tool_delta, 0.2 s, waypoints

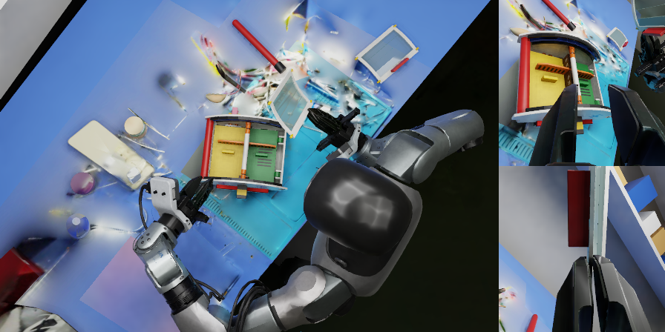R 127 1027 298, -81 -43 41, 57 -75 34, 3. L -88 1008 152, 49 40 77, 81 -53 -24, 22. Camera 1206, 0 98 18, 100 0 0

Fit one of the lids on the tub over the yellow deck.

R511493509504509504497 L500500500500500500501
